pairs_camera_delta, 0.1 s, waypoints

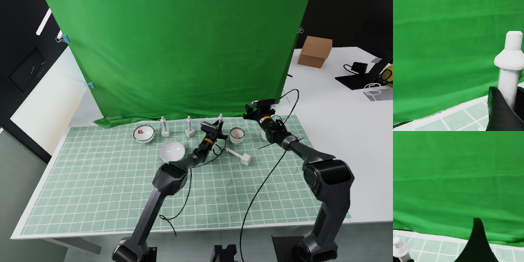R 266 -117 915, -19 -57 80, 98 -17 11, 45. L 124 -42 1021, 49 -71 51, 87 36 -33, 16. Camera 855, -2 -63 -77

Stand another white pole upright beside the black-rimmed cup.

R: position x=+0 y=+0 z=+0 rotation rx=+0.0 ry=-0.1 rz=+0.1 grip=+1 | L: position x=+2 y=+0 z=+0 rotation rx=+0.3 ry=+0.0 rz=+0.2 grip=+29
